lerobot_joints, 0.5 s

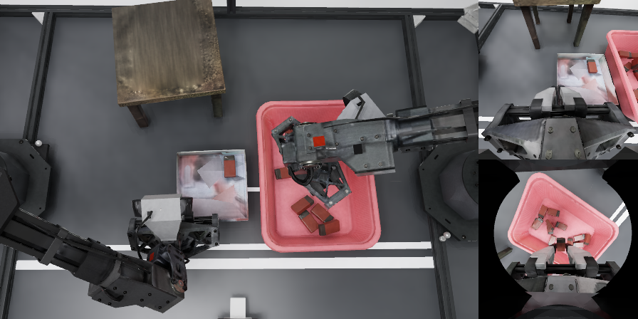R joints 0 11 14 -6 79 149, 17 -134 114, 12 -20 -97, -83 -56 2, 22. L joints -27 28 15 -139 -80 40, -31 110 53, 75 4 -66, 5 -100 0, 2. Camera -172 0 795, 29 -1 -96, 0 -100 1
{"right_j1.pos": 0.0, "right_j2.pos": 10.8, "right_j3.pos": 14.2, "right_j4.pos": -6.4, "right_j5.pos": 79.0, "right_j6.pos": 149.0, "right_grip.pos": 38, "left_j1.pos": -27.1, "left_j2.pos": 27.5, "left_j3.pos": 14.8, "left_j4.pos": -139.0, "left_j5.pos": -80.1, "left_j6.pos": 40.2, "left_grip.pos": 3}

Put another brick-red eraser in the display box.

{"right_j1.pos": -0.3, "right_j2.pos": 10.9, "right_j3.pos": 13.6, "right_j4.pos": -6.4, "right_j5.pos": 79.1, "right_j6.pos": 126.5, "right_grip.pos": 19, "left_j1.pos": -27.1, "left_j2.pos": 27.5, "left_j3.pos": 14.8, "left_j4.pos": -139.0, "left_j5.pos": -80.1, "left_j6.pos": 40.2, "left_grip.pos": 0}
